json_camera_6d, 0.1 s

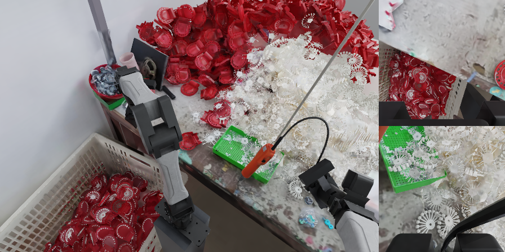R 418 212 808, -6 -18 98, 82 -57 -6, 4. L -191 3 954, 6 44 90, 97 17 -15, 33. Camera 1302, 0 -63 -78
{"right": {"position": [0.418, 0.212, 0.808], "rotation": [-0.571, -0.800, -0.181, 0.819, -0.571, -0.059], "gripper": 0.004}, "left": {"position": [-0.191, 0.003, 0.954], "rotation": [0.215, -0.884, 0.415, 0.975, 0.166, -0.150], "gripper": 0.033}}

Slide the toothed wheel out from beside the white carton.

{"right": {"position": [0.430, 0.202, 0.806], "rotation": [-0.590, -0.778, -0.217, 0.803, -0.593, -0.056], "gripper": 0.000}, "left": {"position": [-0.191, 0.003, 0.954], "rotation": [0.215, -0.885, 0.414, 0.975, 0.167, -0.150], "gripper": 0.034}}
